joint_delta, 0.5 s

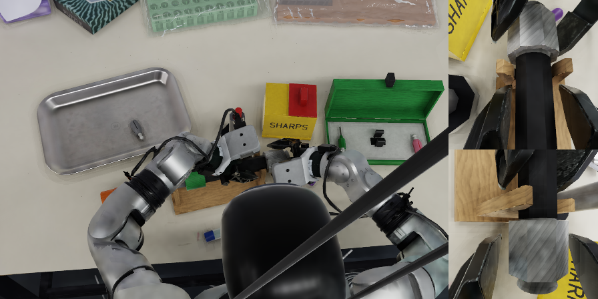R joints -33 -45 30 -5 -14 4 44, 332 -71 54, 48 62 -62, 74 8 66, 55. L joints -67 37 -54 11 -34 37 -46, 320 -23 58, 9 -71 -70, -99 -12 0, 39. Camera -104 74 908, 48 -5 -87, -11 -99 0

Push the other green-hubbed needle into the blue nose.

R528420443575559366513499 L491594526421462533474501
